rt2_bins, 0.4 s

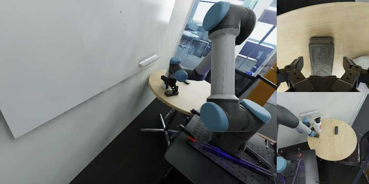R 315 456 39, 24 -10 -97, 38 93 0, 78. Camera -681 169 625, 71 42 -56, 61 -77 20

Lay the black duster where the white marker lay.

0 129 128 124 128 128 128 22
